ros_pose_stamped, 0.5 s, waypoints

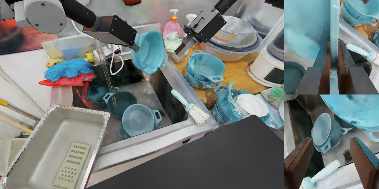R 513 -341 442, 1 66 -75, 88 -36 -31, 37. L 545 -164 484, 14 -70 -69, -83 -47 30, 5. Base. Head -22 53. Camera 130 -22 772, 56 -23 -79, -37 -93 1
right_pose: {position: {x: 0.5135, y: -0.3410, z: 0.4420}, orientation: {x: -0.804, y: -0.478, z: -0.185, w: 0.302}}
right_gripper: {position: 0.0367}
left_pose: {position: {x: 0.5453, y: -0.1640, z: 0.4844}, orientation: {x: 0.822, y: -0.415, z: 0.242, w: 0.307}}
left_gripper: {position: 0.0050}
base: {forward: 0.0000, left: 0.0000, turn_left: 0.000}
head: {pan: -0.382, tilt: 0.924}

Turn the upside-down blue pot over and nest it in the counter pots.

right_pose: {position: {x: 0.4908, y: -0.2986, z: 0.4807}, orientation: {x: -0.685, y: -0.630, z: -0.284, w: 0.232}}
right_gripper: {position: 0.0372}
left_pose: {position: {x: 0.5456, y: -0.1636, z: 0.4843}, orientation: {x: 0.921, y: 0.017, z: 0.067, w: 0.384}}
left_gripper: {position: 0.0000}
head: {pan: -0.381, tilt: 0.922}
